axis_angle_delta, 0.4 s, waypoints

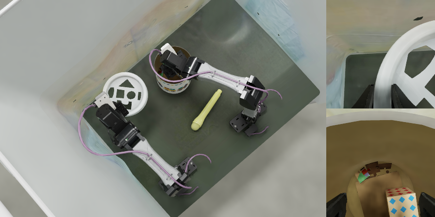R 430 -77 174, 48 -1 -88, 0 -100 1, 69. L 423 258 333, 67 -1 -74, -2 -100 0, 16. Camera 182 172 1480, 8 -7 -99, -64 -77 0

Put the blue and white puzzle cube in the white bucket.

right position: -1.2 -0.1 6.7; rotation: 0.73 -0.07 -0.68 1.3; gripper: 7.0
left position: 0.0 0.0 0.0; gripper: 0.0
